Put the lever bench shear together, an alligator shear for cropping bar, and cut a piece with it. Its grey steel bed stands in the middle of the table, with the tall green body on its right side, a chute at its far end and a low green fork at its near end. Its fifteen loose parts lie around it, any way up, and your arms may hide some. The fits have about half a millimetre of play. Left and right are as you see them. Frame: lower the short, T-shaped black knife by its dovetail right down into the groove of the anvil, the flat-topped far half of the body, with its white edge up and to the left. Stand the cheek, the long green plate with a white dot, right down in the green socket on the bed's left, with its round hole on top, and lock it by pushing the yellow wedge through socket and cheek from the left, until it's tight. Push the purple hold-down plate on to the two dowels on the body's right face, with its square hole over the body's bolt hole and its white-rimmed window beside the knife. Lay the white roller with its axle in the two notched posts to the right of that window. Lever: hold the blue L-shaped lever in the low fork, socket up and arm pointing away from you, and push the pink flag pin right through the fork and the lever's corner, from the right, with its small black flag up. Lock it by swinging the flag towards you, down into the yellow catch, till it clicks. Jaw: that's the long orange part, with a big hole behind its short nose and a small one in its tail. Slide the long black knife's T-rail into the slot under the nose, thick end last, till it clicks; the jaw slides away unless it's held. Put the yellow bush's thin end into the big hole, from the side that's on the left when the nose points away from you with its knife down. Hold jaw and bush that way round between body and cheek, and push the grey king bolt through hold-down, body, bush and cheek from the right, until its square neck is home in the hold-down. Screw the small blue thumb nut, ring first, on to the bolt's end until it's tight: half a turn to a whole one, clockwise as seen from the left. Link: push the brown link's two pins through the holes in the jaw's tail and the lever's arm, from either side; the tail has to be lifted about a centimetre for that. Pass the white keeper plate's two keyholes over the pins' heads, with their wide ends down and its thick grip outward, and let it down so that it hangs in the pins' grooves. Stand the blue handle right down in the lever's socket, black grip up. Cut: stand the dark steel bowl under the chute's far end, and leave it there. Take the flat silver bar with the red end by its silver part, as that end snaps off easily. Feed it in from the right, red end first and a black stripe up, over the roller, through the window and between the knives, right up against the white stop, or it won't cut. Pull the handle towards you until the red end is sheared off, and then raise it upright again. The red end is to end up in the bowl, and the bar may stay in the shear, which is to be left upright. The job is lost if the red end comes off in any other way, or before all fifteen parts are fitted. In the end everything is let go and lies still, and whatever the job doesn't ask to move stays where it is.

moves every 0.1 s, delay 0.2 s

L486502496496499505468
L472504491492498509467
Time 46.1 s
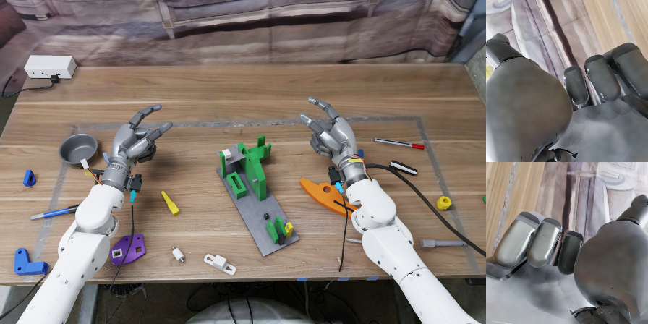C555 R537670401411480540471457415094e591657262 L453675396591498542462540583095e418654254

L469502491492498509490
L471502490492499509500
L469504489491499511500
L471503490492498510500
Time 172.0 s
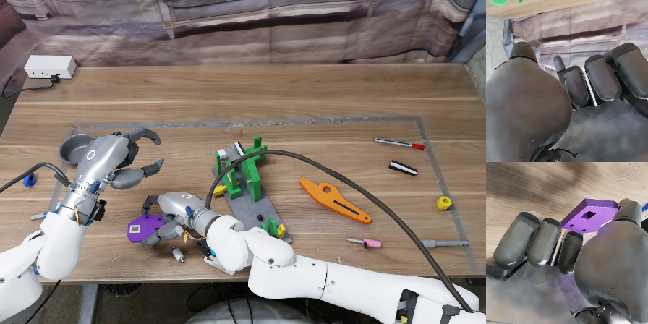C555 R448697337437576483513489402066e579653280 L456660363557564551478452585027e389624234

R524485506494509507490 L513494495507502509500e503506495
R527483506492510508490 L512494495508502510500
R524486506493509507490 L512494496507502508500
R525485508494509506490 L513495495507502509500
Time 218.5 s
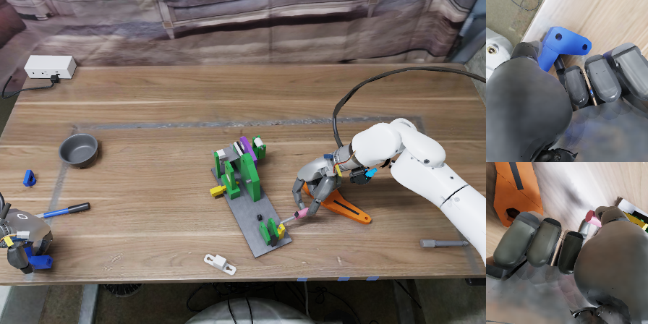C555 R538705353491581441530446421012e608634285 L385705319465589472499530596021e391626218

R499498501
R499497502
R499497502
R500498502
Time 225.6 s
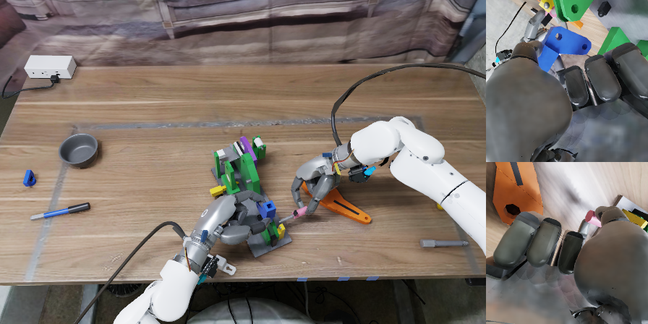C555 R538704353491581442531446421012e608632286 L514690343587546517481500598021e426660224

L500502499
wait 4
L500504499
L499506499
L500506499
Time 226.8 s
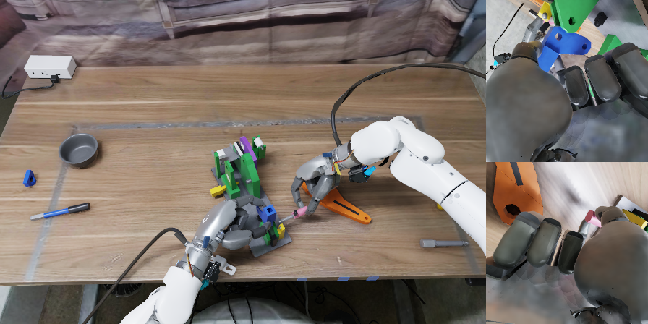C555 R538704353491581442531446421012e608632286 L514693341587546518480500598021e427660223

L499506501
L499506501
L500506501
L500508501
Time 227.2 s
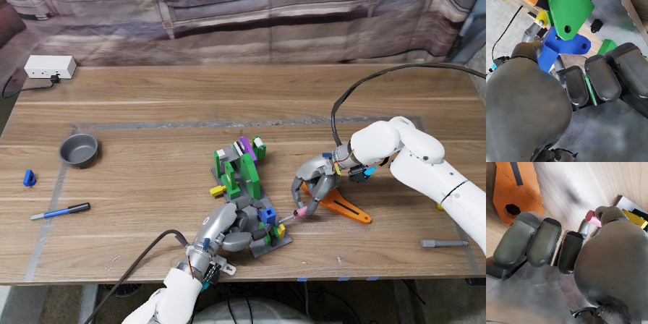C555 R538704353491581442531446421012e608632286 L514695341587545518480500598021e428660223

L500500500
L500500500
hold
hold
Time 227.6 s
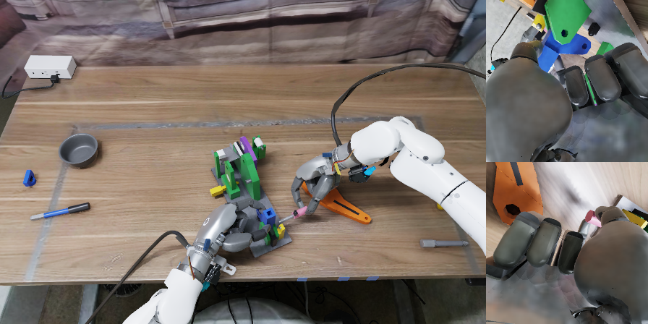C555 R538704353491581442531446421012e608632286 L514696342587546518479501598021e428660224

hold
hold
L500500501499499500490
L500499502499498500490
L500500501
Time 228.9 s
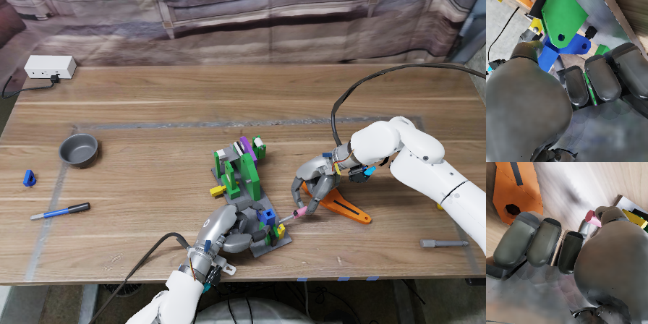C555 R538704353491581442531446421012e608632286 L514698342587546519478501598021e429661224

R497499499500501500490
R494498499500503499490
R494499499
R496500498
R498501498
R499501498
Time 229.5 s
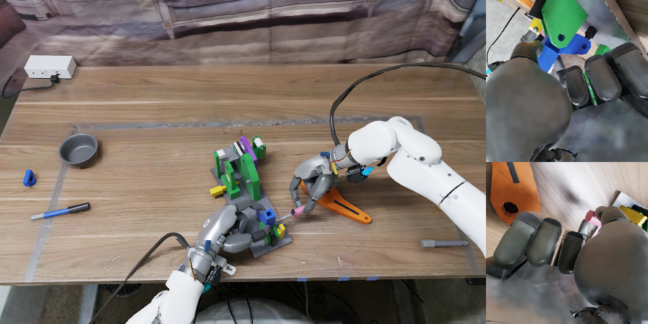C555 R536704353490581442528446420012e608632286 L514698342587546519478501598021e429661224

hold
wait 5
R498500499
R495500499
R495500498
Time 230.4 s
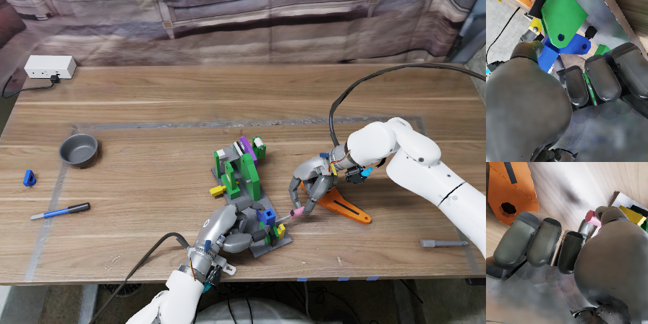C555 R536704353490581442528446420012e608633285 L514698342587546519478501598021e429661224

R495500497
R494500497
R493500497e503495502
R493500497e504494503
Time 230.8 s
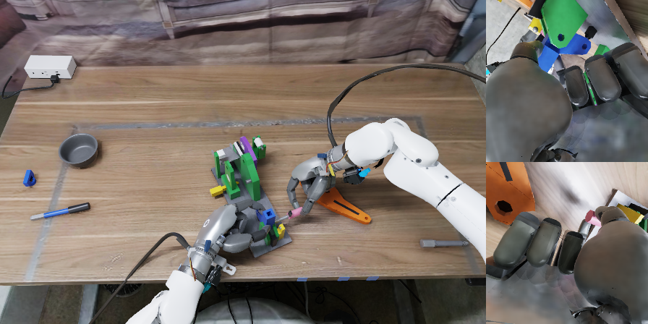C555 R535704352490581442528446420012e608633285 L514698342587546519478501598021e429661224

R494500497
R492500497
R492501497
R493501497
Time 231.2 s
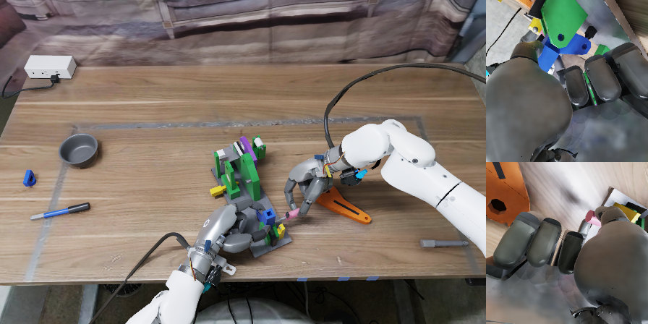C555 R533704351490581442528446420012e609631286 L514698342587546519478501598021e429661224

R492501497
R493500497
R493500497e502496502
R493501497e502496502
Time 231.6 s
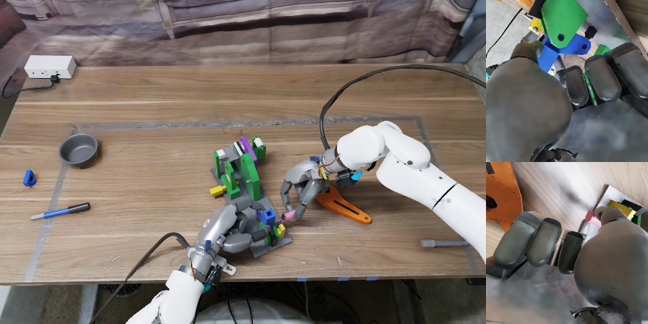C555 R530704350490581442528446420012e609632286 L514698342587546519478501598021e429661224

R495500498
R494500497
R492500497
R492500497
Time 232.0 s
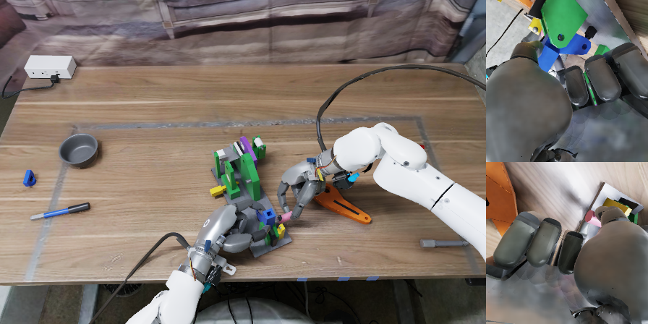C555 R528704349490581442528446420012e609631286 L514698342587546519478501598020e429661224

R500500500
R500500500500500500490
hold
hold
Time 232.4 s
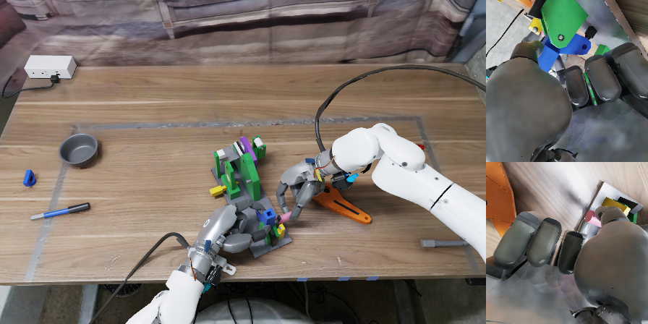C555 R528704349490581442527446420012e609631286 L514698342587546519478501598020e429661224

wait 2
R499500500
R498500499
R495500498
R492500497
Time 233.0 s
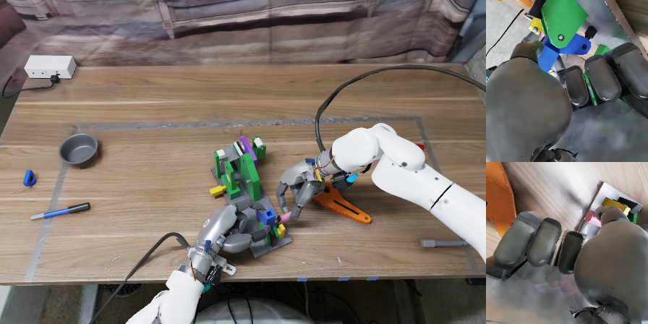C555 R528704349490581442527446420012e609631286 L514698342587546519478501598020e429661224

R492500497
R500500500500500500491
R500500500
hold
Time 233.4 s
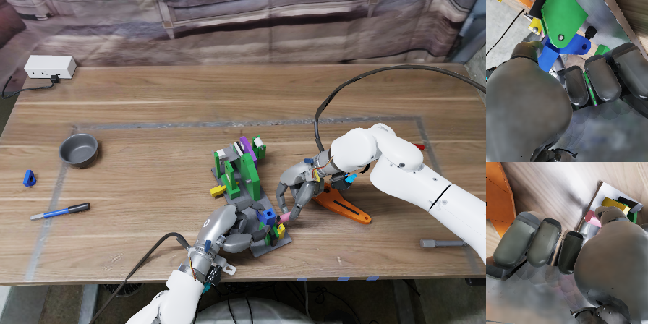C555 R528704349491581442526446420012e609631286 L514698342587546519478501598020e429661224

hold
R499500500
R498500499
R495500498
R493500497
R491500497
R489500496
R500500500500500500491
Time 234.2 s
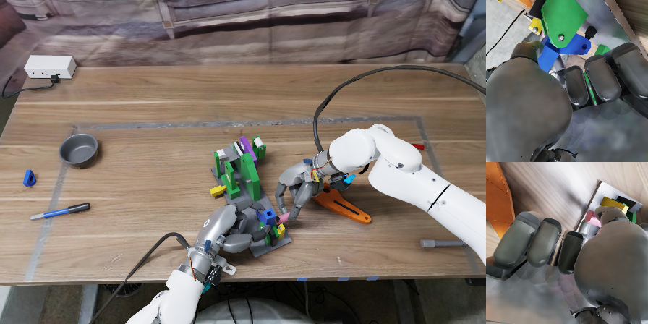C555 R527704349491581442525446420012e608631287 L514698342587546519478501598020e429661224

R500500500
hold
hold
hold
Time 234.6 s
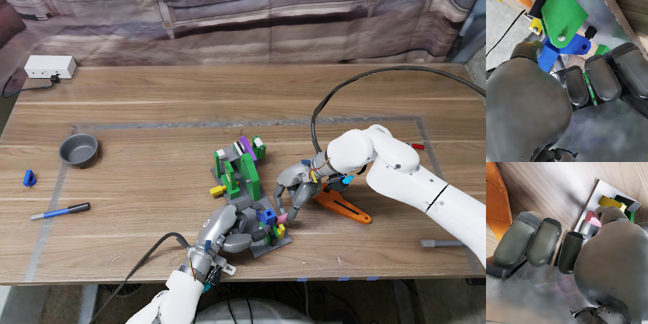C555 R526704348491581442526446420012e608632287 L514698342587546519478501597020e429661224

R500500500
R499500500
R497500499
R495500498
R495500498
R496500499
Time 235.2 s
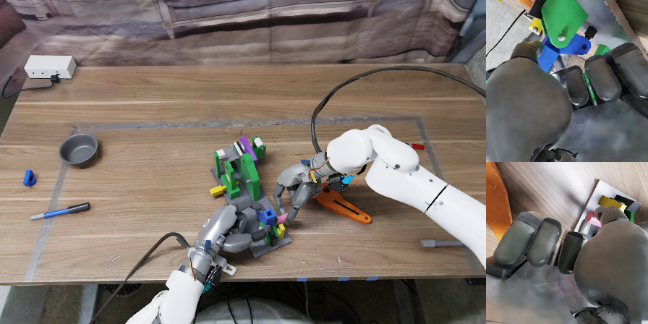C555 R526704348491581442525446420012e608632287 L514698342587546519478501597020e429661224

R497500499
R497500499
R497500499
R497500499
R497500499
R497500499
R497500499507499504491
R497500499514499507491
R497500498517500508491
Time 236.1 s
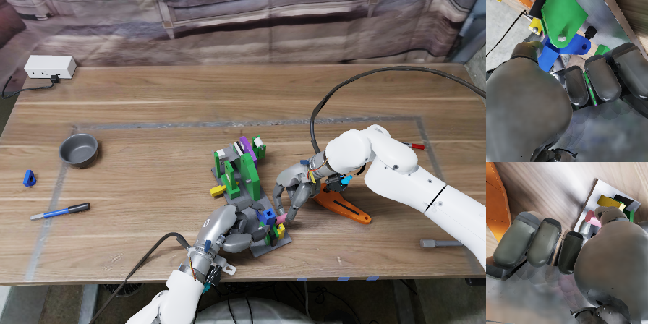C555 R526704348491582444525447419012e609632285 L514698342587546519478501597020e429661224

R497500497517500507491
R497500497517500507491
R497500497516500508491
R497501497516500508491
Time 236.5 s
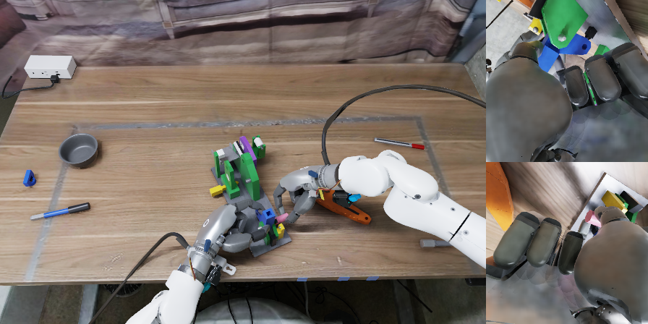C555 R525704348482591463530470409012e617631275 L514698342587546519478501597020e429661224

R497501497517499508491
R498501497517499508491
R498501496516500508491 L502500498
R498501496516500507491 L502500498
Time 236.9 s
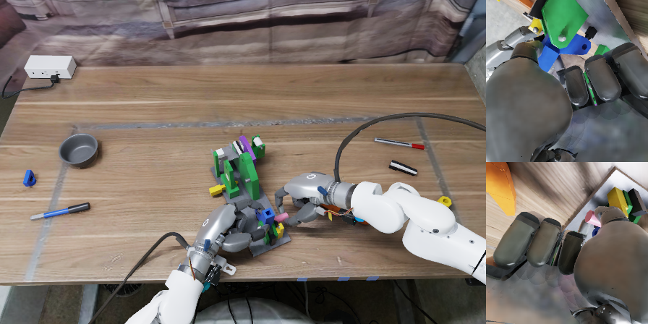C555 R525704348471595486532496405012e623630265 L514698342587546520477501597020e429661224

R498501496516500507491 L502500498
R498501496515500508491 L502501498
R498501496515499508491 L502501498
R498501496516499508491 L502500498
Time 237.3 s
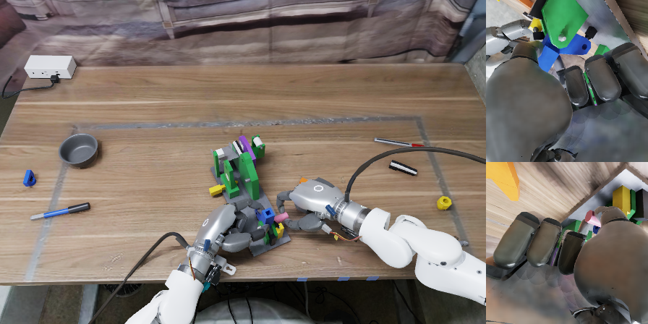C555 R525704348460591509531522408012e625630258 L514698342587546520477501597020e429661224

R498501497516500508491 L502500498
R498502497515500508491 L502501498
R498502497515499508491 L502501498
R498502497516499507491 L502501498
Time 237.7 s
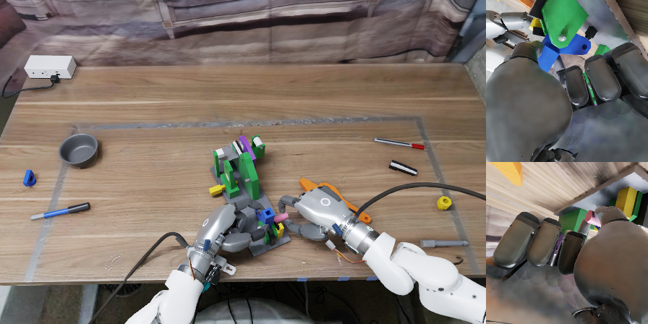C555 R525704348450582530527547416012e623635253 L514698342587546520477501597020e429661224

R498502497516500507491 L502501498
R498502497509500505491 L502500498
R498502498 L502500498
R497501498 L501501498
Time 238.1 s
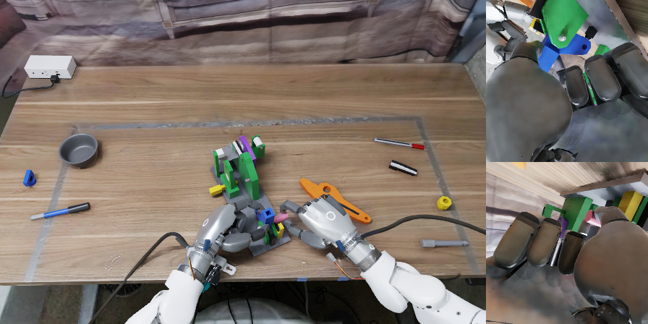C555 R525704348443568546521567429012e619641252 L514698342587546520477501597020e429661224

R497501498 L501501498
R497501498 L502500498
R497501498 L502500498
R497500498 L501501498
R497500498 L501501498
R497501498499499500516 L502500498
R497501498499499500516 L502500498
R497500498500499500511 L501501498
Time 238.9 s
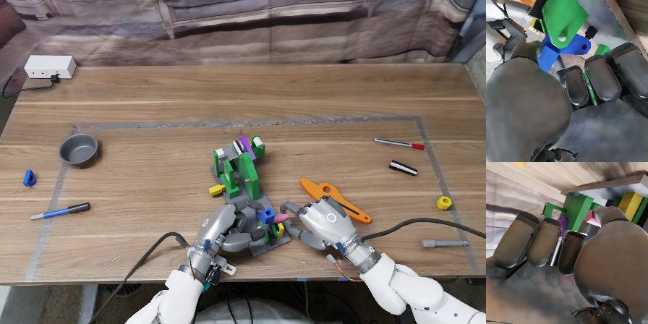C555 R525704348442566547520568429012e618642252 L514698342587546520477501597020e429661224

L501501498
L502500498
L502500498
L501501498
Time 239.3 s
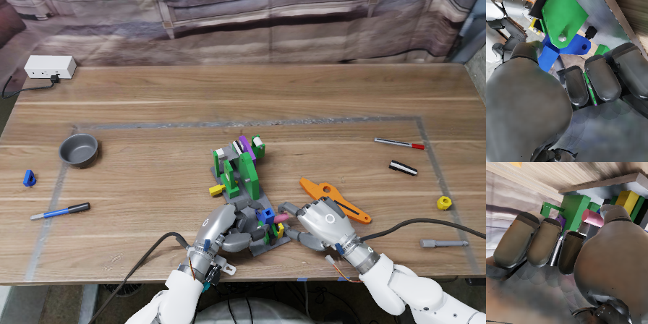C555 R524704347441567546521567429022e618642252 L514698342587546520477501597020e429661224

R504497497 L501501498
R508493494 L502500498
R514485488 L502500498
R518479484 L501501498
R510485491492498500510 L501501498
R501494499485496500510 L502500498
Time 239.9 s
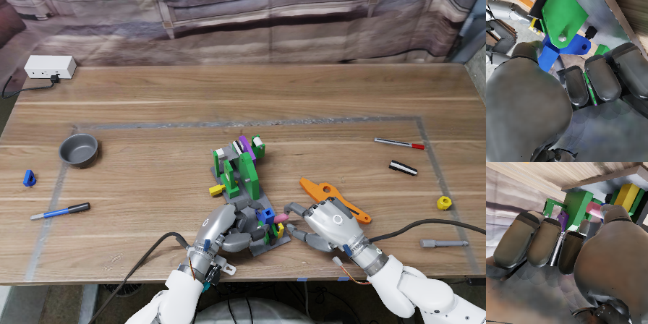C555 R529700345442567546521567429022e622638250 L514698342587546520477501597020e429661224

R498495505484495499505 L502500498
R499494507484495499500 L501501498
R499493507484495499500 L501501498
R499494508484495499500 L502500498
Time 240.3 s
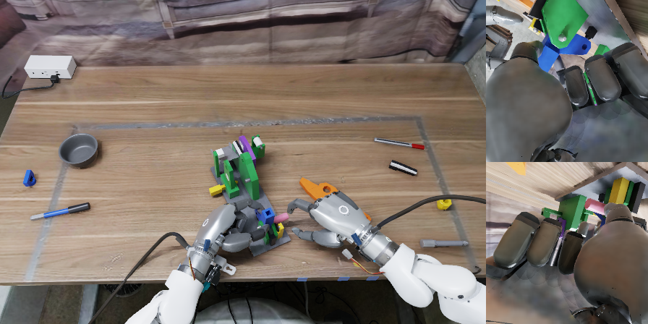C555 R530698344441576528526551418032e627630252 L514698342587546520477501597020e429661224

R500494509484495500500e498500512 L502500498
R501495509484495500500e496503512 L501501498
R502495510485496499500 L501501498
R502495511485496499500 L502500498
